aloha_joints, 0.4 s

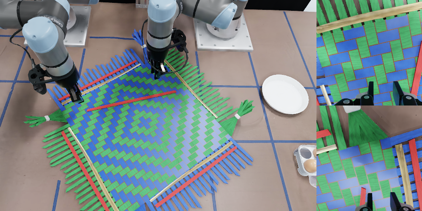R joints 90 -84 129 -135 -85 68, 417 -214 62, -1 8 -100, -93 -38 -2, 27. L joints -118 -96 -130 -43 90 -141, 305 56 61, 1 -1 -100, 92 38 0, 28. Camera 870 14 802, -50 6 -87, 1 100 6
[-2.064, -1.673, -2.278, -0.744, 1.573, -2.459, 0.32, 1.579, -1.470, 2.258, -2.362, -1.491, 1.190, 0.31]

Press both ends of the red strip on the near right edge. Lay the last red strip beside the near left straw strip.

[-1.883, -1.736, -2.301, -0.668, 1.573, -2.152, 0.31, 1.639, -1.345, 2.200, -2.411, -1.431, 1.379, 0.31]
